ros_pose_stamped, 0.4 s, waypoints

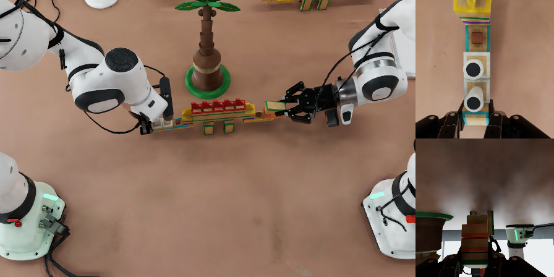R 281 -204 84, -7 94 -34, -100 -7 0, 32. L 240 199 57, 0 0 -100, -99 -15 0, 32. Camera -236 -6 1048, 40 2 -92, 0 -100 -2
right_pose: {position: {x: 0.2807, y: -0.2040, z: 0.0843}, orientation: {x: -0.599, y: 0.557, z: 0.421, w: 0.392}}
right_gripper: {position: 0.0319}
left_pose: {position: {x: 0.2397, y: 0.1992, z: 0.0565}, orientation: {x: 0.758, y: -0.652, z: 0.003, w: 0.000}}
left_gripper: {position: 0.0316}

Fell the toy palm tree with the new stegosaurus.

right_pose: {position: {x: 0.2798, y: -0.2051, z: 0.0863}, orientation: {x: -0.599, y: 0.559, z: 0.421, w: 0.389}}
right_gripper: {position: 0.0000}
left_pose: {position: {x: 0.2375, y: 0.2016, z: 0.0560}, orientation: {x: 0.755, y: -0.656, z: 0.000, w: 0.002}}
left_gripper: {position: 0.0000}
